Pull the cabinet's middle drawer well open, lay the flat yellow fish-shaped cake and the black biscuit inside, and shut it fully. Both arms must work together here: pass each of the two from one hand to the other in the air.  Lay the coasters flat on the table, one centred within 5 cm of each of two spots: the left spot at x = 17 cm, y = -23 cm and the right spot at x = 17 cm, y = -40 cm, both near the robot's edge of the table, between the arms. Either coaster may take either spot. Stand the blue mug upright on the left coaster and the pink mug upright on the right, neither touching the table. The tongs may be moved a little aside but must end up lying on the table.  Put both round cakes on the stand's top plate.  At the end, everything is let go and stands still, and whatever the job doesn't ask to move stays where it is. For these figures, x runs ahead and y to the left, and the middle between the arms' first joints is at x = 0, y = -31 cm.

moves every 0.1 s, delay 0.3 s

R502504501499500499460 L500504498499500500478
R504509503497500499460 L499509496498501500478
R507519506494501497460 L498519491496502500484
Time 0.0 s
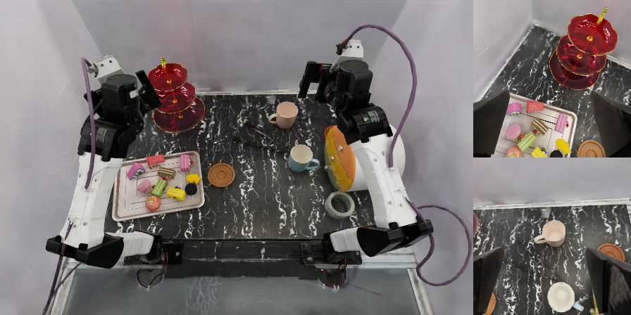C560 R554640391495528596599512501095 L420639376462531587589488543094

R511528508491501495474 L497526486496503499500
R515536511489502493478 L495526482497503499500
R517541512487502492489 L495523481498504498500
R517540511487502492500 L496521484499504498500
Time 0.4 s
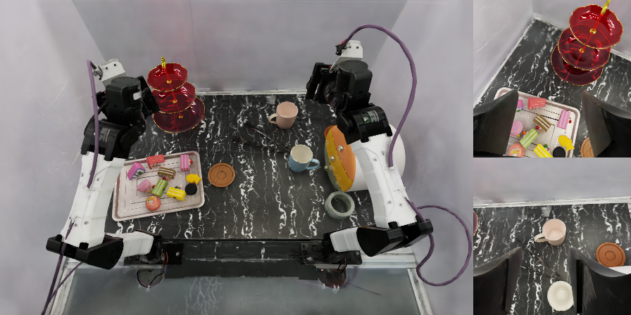C560 R555642392495531595599511501041 L420647375463537585590492543073

R517538511488501492500 L497522487499504498500
R517537510488501492500 L498523488498505498500
R517537510488501491500 L498523489498505499500
R517538510488501491500 L498522489499505499500
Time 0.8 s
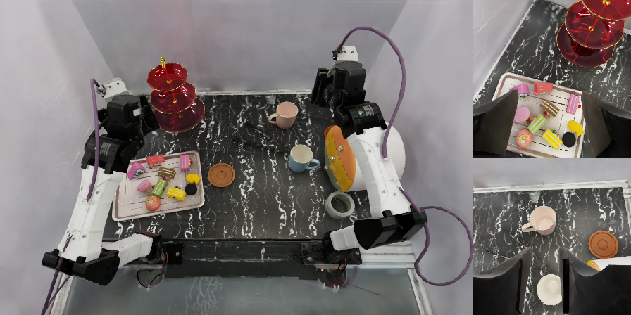C560 R559653395500542591600506497031 L418657368466544583591493541073

R517538509487501491500 L498523489499505499500
R519539509487501491500 L498523489499505499500
R520537509488502491500 L497523489499506500500
R520536509488502491500 L498523490499506500500
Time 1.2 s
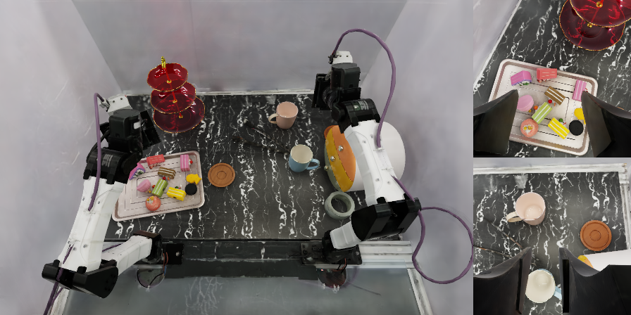C560 R563664398504552585600499496031 L417668363470550581592495538073

R520536509488502491500 L498524490498506500500
R521537509488502491500 L499523491498506500500
R523536508488503490500 L498524491498506500500
R523534508488503490500 L498525491498506500500
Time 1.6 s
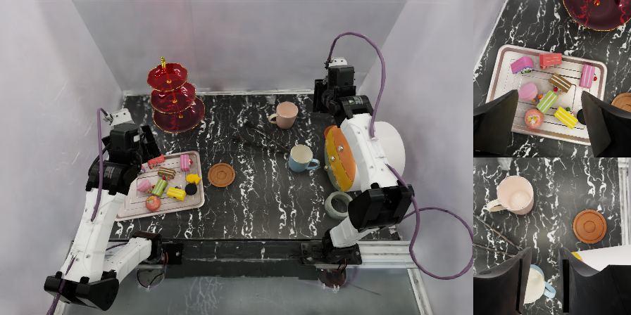C560 R567674401507562578600494496031 L416679358473556579594496535073

R524534508488503490500 L498525491499506500500
R524533508488503490500 L499524491499506500500
R525530509489503489500 L499524492499506500500
R525525510490503489500 L498524492498506500500
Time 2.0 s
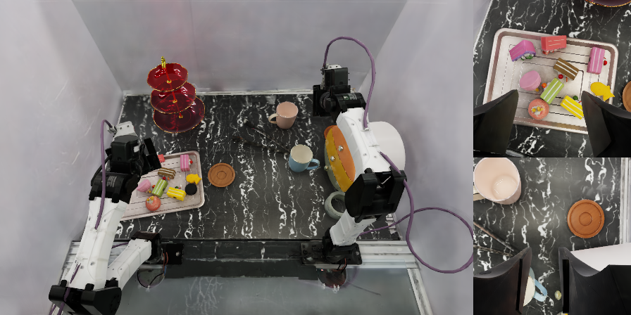C560 R570686404511571570599488496031 L415690353477562575595498531073

R525522511491503489500 L498525492498506500500
R525520512492503489500 L498526492498507500500
R526521511492503489500 L499526492498507500500
R526522511491503489500 L499526492498507500500
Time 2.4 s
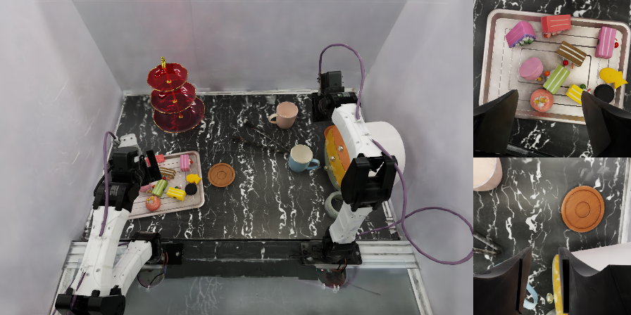C560 R575699406517579559598481497031 L414700348480567572596498528073

R526522511491503489500 L499526492498507500500
R526522512490503489500 L498527492498507500500
R526522510490503489500 L498527492498507500500
R521512507493503490500 L499515498501506501500
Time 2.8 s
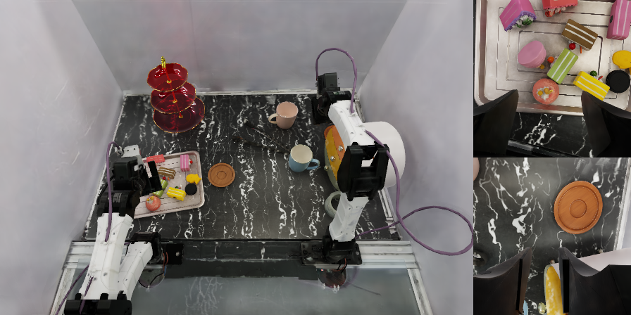C560 R578708409522583552597476498031 L413709343483571568597499525073

R521511505493502491500 L500513499501507501500
R520507504494502491500 L500511501502506501500
R520506507495502491500 L498514499501505501500
R518505504495502492500 L499510500501504501500
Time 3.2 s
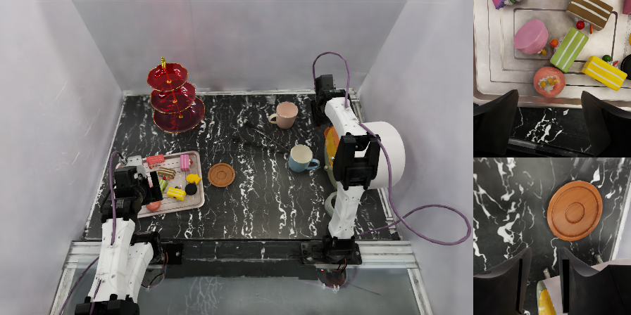C560 R583718411528586542595470500031 L413719339486576564598500521073

R517505502495502492500 L499502504502504501500
R516502502496502493500 L500496507504503501500
R517501503496502493500 L499495507504503501500
R517501503496502493500 L499495507504502501500
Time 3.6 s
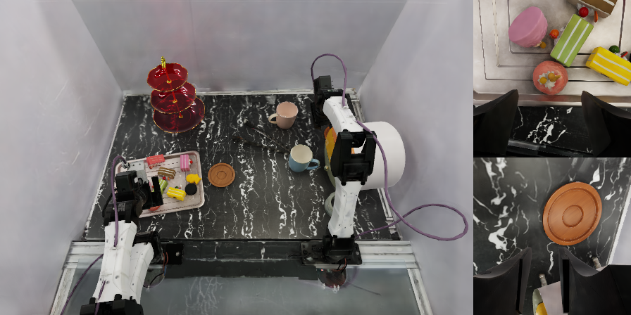C560 R585722413531587538594467501031 L412724336488577562598500519073

R516502502496502493500 L499495507504502501500
R516502501496502493500 L499496506503502501500
R515501501496501493500 L499497504
R514498502497501494500 L500498502
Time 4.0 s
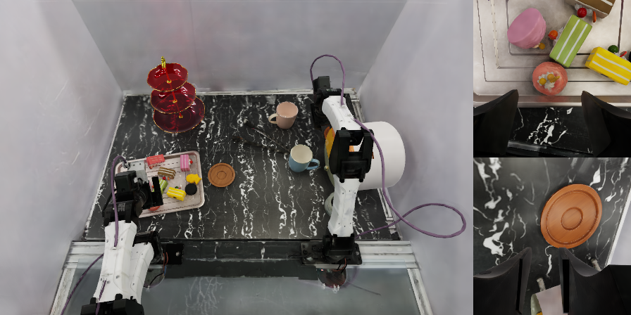C560 R586725414533588535594465501031 L412723337489577563598500518073

R514496501498501494500
R513494500499501495500
R513493500499501495500
R512493500499501495500
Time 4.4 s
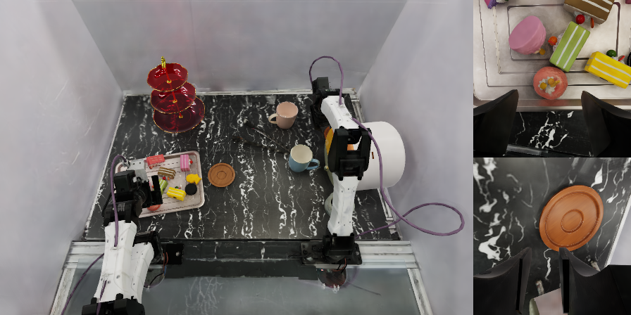C560 R587727415534588533593464502031 L412723338489575565599500517073

R512493500499501495500
R510494500499501495500
R507497499499501497500
R503500498
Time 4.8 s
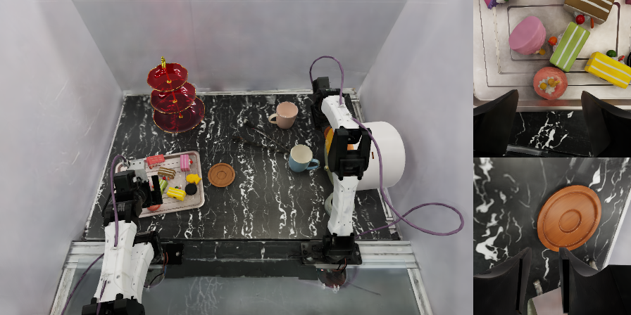C560 R588726415535588533593462502031 L412723338489575565599500517073

hold
hold
hold
hold
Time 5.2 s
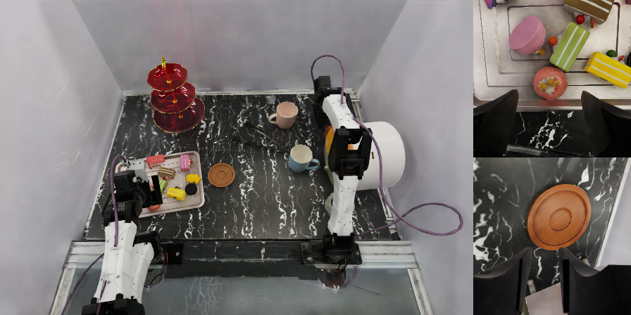C560 R590725414538587532591459501031 L412723338489575565599500517073

R499504503 L499504501
R499508505 L498508503
R499517506 L496518505
R499523506 L495528507
R499518506 L496524506
R499518504 L497522506
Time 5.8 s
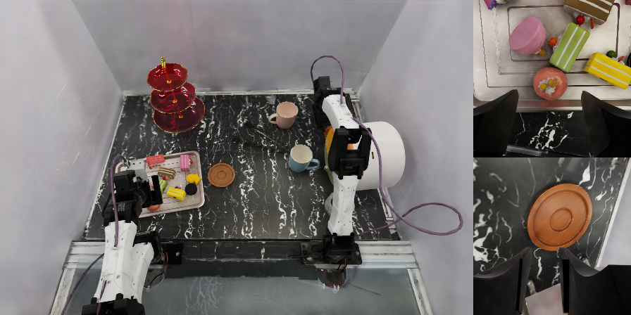C560 R590726414538587530591459502031 L412723339489575565599500517073

R499518501 L498516507503501501500
R499518499 L498516506503500501500
R499519498 L499516504
R499517499 L499513504
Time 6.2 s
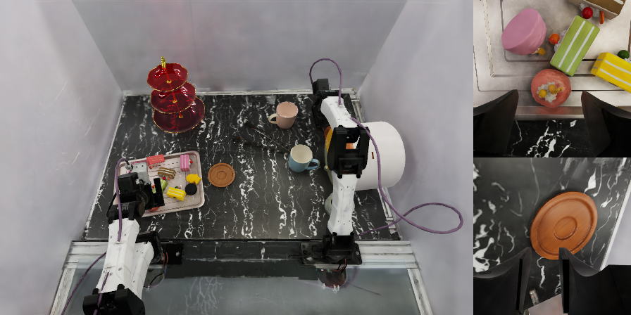C560 R590730416538587532591459501031 L411732339489576564599500517073

R499516499 L498511504
R499516499 L498508503
R499517497 L499505502
R499515497 L499504501
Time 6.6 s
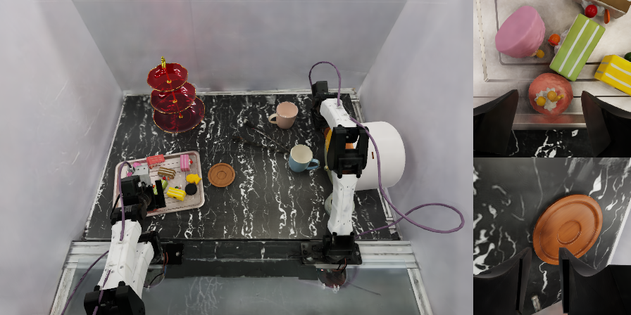C560 R590733416538587532591459501031 L411735340489576564599500517073

R499516497 L499504500
R499516498 L499504500
R499515498 L499504500
R499513497 L499504500
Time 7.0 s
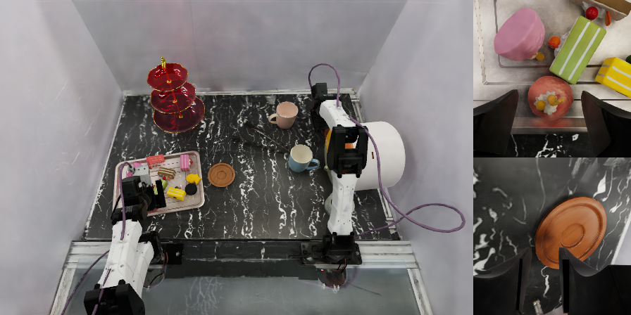C560 R590735416538587532591459501031 L411736340489575565599500517073

R499511497 L499503499
R499509497
R499509497
R499509496
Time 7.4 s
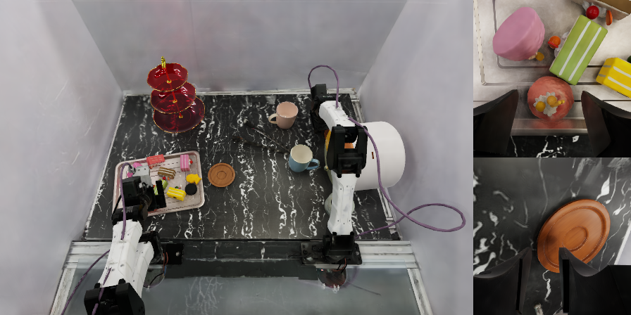C560 R590736417538587532591459501031 L411737340489575565599500517073

R499508496
R499504498
R499502500
R498502499
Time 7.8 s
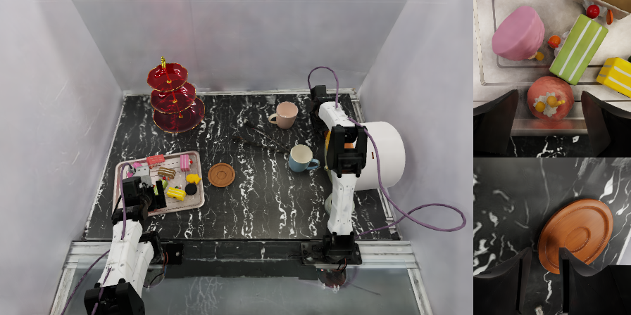C560 R590738416538587532591459501031 L411737340489575565599500517073

R498502499
R498502498
R498502498
R498502498
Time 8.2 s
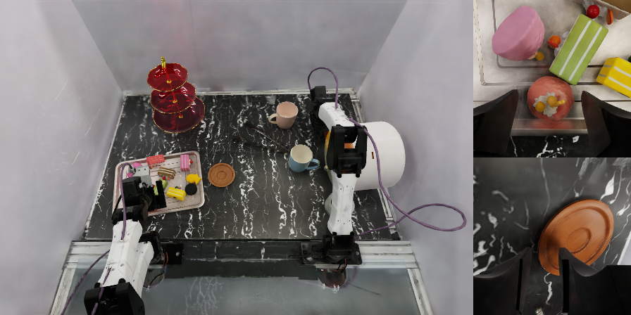C560 R590738416539586532591459501030 L411737340489575565599500517073

R498502498
R498502498
R498502498
R498502498
R498504498500500501470 L500500500500500500460
R498506499500500501470 L500499500500500500460
R498506499500500501481 L500499501500500500460
R496508500499500502494 L500499501500500500460
R496508500499499502494 L500499501500500499460
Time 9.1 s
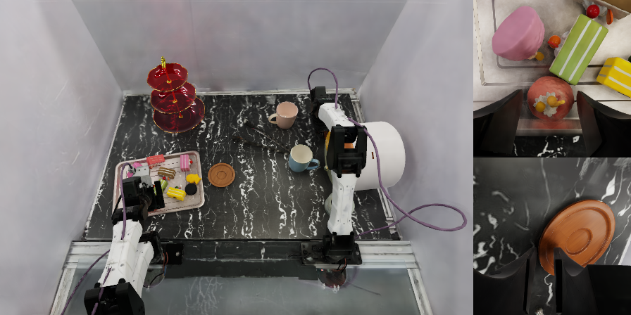C560 R591739416540586532590457501007 L411737340489575565599500517045

R496508500499499503494 L500499501500500499460
R496503499 L500494501
R496498499 L501490500
R494483499 L502477501
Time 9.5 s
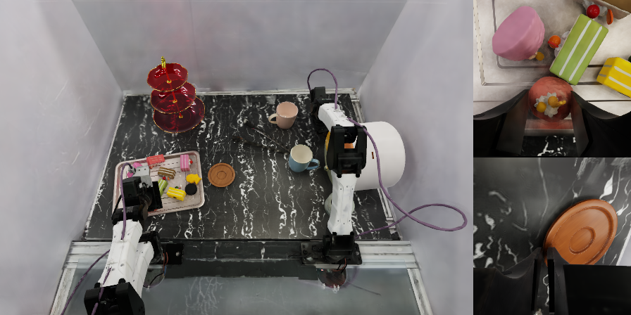C560 R591739416540586532590457501007 L411737340488575565598500517045

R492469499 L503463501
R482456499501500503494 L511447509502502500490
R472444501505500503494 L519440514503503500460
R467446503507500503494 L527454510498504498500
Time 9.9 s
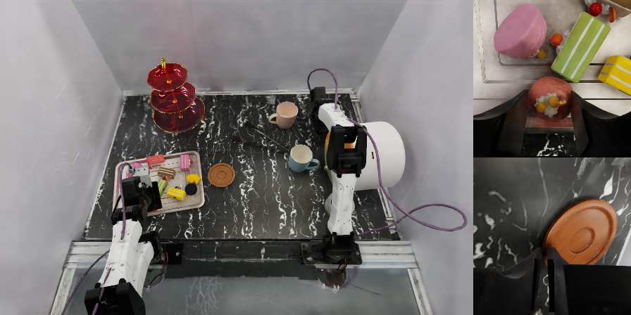C560 R591739416540586532591457501007 L411736340488576564598500518044

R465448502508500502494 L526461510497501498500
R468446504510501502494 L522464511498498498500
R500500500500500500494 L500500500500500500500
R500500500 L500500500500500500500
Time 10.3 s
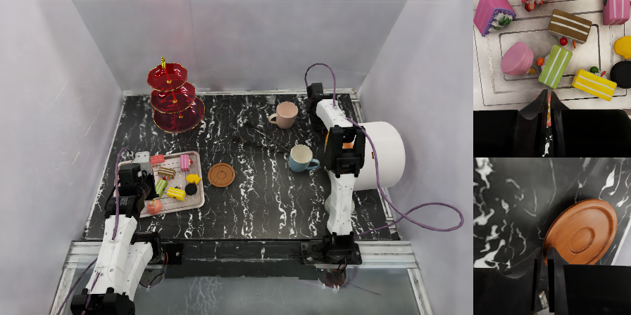C560 R585734415538588529591459503007 L417718346493571570600500510000

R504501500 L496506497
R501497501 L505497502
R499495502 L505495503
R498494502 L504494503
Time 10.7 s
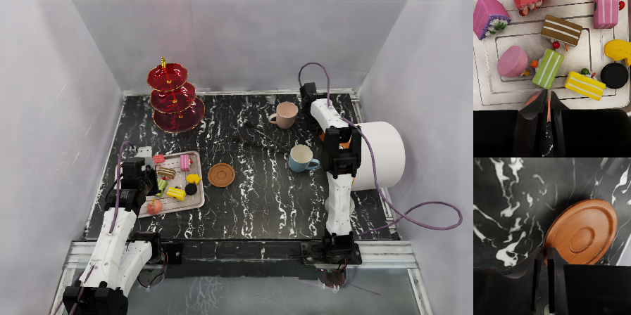C560 R581734414538588529591460504007 L418716347493573568600500510000

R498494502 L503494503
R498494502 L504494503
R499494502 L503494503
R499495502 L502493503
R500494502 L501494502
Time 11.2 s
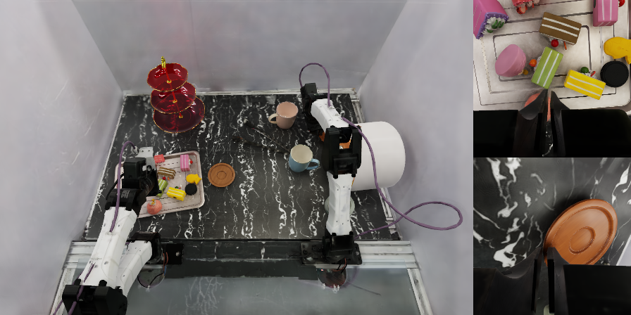C560 R581734414538588529591460504007 L419717347494574567600500509000

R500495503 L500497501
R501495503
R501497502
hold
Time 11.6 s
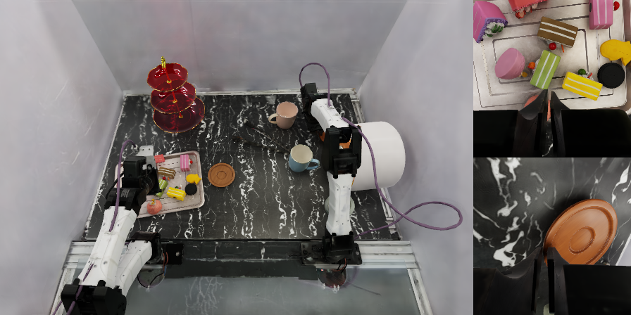C560 R581733414538588529591460504007 L420715348495573568600500508000

hold
hold
hold
hold
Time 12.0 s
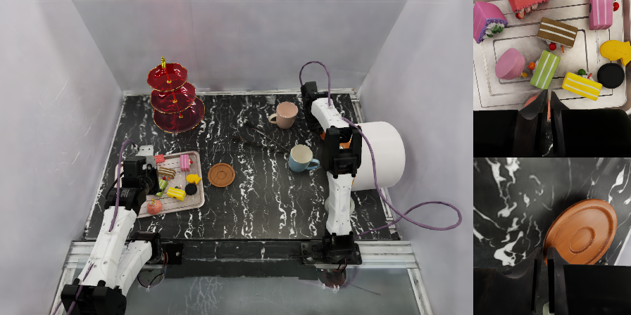C560 R581732414538588530591460504007 L420715348495573569600500508000

hold
R495492501502499501494 L498503496498499500540
R490484502504499501494 L497505494496498499540
R482471503507499502494 L494508489494498499540
R476459505511500502494 L493510486492497499534
R472447506514500503494 L490511484491496499530
R479449505513501503494 L493509487493498499518
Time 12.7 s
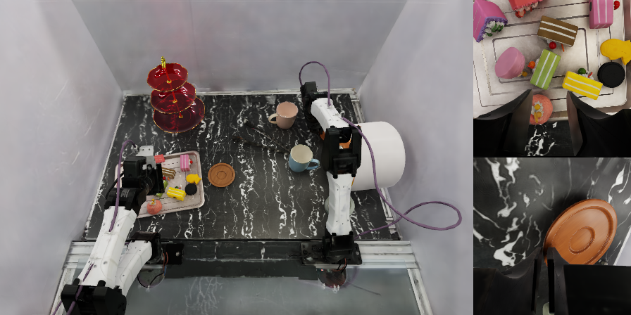C560 R581732414538588530591459504007 L420715347495573568600500508040

R481441505515502503494 L493510487492498499500
R481438505516503503494 L493510486492499499500
R478436504516503503494 L492512484490498499500
R482445502513502503494 L494510486492499499500
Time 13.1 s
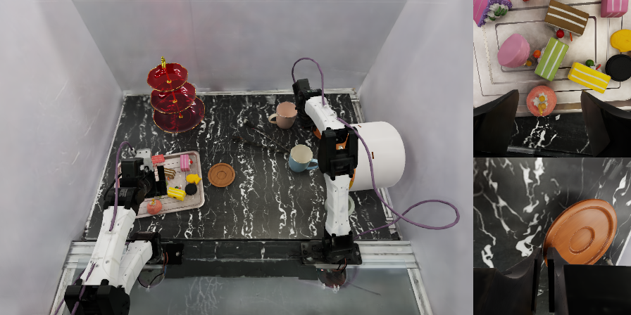C560 R572725416536586536592460504007 L417718344493578562599499513071

R480444502514501503494 L495510485492499499500
R480444500514502503494 L494510485492499499500
R478439500515502504494 L492512483490498499500
R482444500514502504494 L494511485492499499500
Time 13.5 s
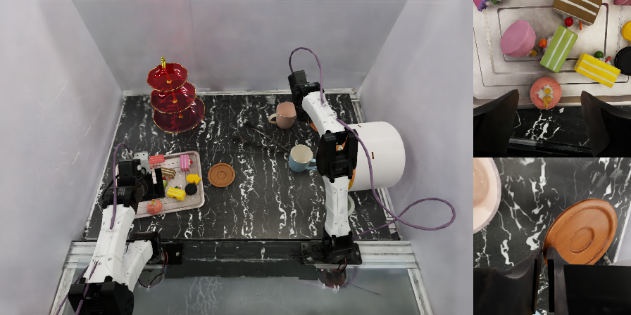C560 R566714419535583544592461500007 L415720340492582557599499515071

R480444497514502504494 L497509488493501499500
R479445492513502504494 L500505492496502499500
R479447491512502504494 L500505493497501499500
R475448488512502505494 L500504495
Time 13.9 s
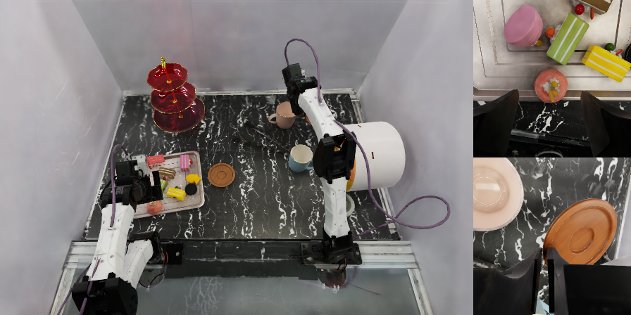C560 R560706420534579551593462497007 L413722338491585552598500518071

R475452484511502505494 L500504495
R475459477509502505494 L500504495
R475462473509502506494 L500503496
R475465470508502506494 L500503497
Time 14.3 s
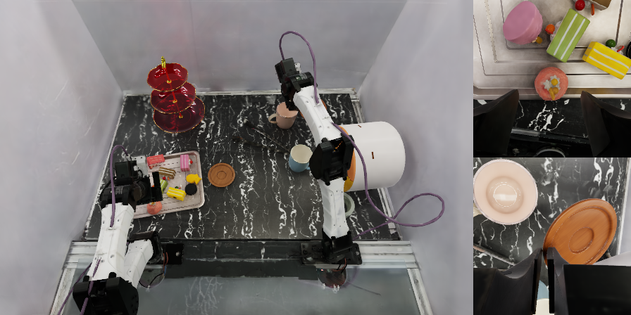C560 R552696419532576557593464494007 L413722337492586551598499518071

R477471467507502506494 L500503498
R479481466504502506494 L500502499
R480489465502502505494 L500502499
R480491466502502506494 L500502499
